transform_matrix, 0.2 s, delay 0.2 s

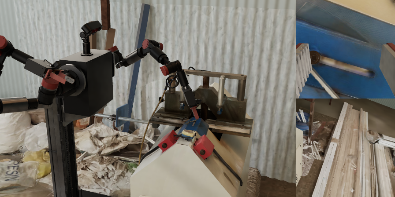R 178 -472 426, 93 1 -36, 12 -95 29, 70. L 600 89 113, 38 0 -93, 35 -93 14, 49. Camera 946 -1614 836, -32 88 -34, 94 34 0
right matrix: 0.339 0.121 0.933 0.178 0.310 -0.951 0.011 -0.472 0.888 0.285 -0.360 0.426; gripper: 0.070
left matrix: 0.859 0.346 0.379 0.600 0.373 -0.928 0.001 0.089 0.352 0.140 -0.926 0.113; gripper: 0.049

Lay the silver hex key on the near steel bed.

right matrix: 0.340 0.122 0.933 0.178 0.310 -0.951 0.011 -0.472 0.888 0.285 -0.361 0.426
left matrix: 0.544 0.701 0.461 0.573 0.758 -0.646 0.089 0.075 0.360 0.301 -0.883 0.106; gripper: 0.042
